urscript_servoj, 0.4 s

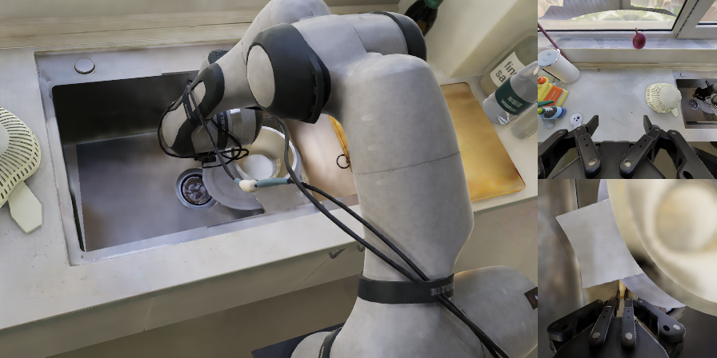R joints 5 64 -1 -105 4 169 90, 567 -311 14, 1 0 -100, -100 0 -1, 12. L joints 7 -63 5 -163 -2 128 11, 351 404 614, 48 -1 -88, -1 -100 1, 89. Camera 4 -8 1073, 37 -37 -85, -31 -92 26
servoj([0.0871, 1.1105, -0.0116, -1.8266, 0.0779, 2.9462, 1.5664]) # right
rq_move(219) # right
servoj([0.1264, -1.0981, 0.0792, -2.8406, -0.0327, 2.2293, 0.1892]) # left
rq_move(0) # left

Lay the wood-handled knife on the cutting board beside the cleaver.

servoj([0.2143, 1.0993, -0.0276, -1.8169, 0.1114, 2.9122, 1.6447]) # right
rq_move(254) # right
